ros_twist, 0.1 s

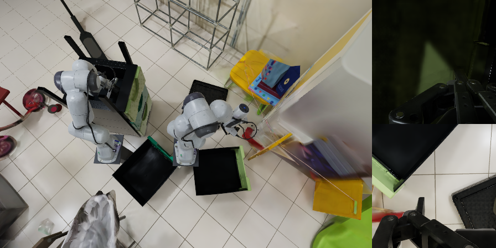R 128 -620 551, -10 10 -99, 63 77 2, 88. L 353 151 564, -38 -84 -40, -12 47 -87, 0. Camera -313 -311 1944, 32 1 -95, 3 -100 0

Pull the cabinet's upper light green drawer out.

right_twist: {linear: {x: -0.115, y: -0.040, z: -0.079}, angular: {x: -0.05, y: 0.08, z: -0.19}}
right_gripper: {position: 0.088}
left_twist: {linear: {x: -0.013, y: -0.115, z: 0.004}, angular: {x: -0.32, y: 0.11, z: 0.05}}
left_gripper: {position: 0.000}
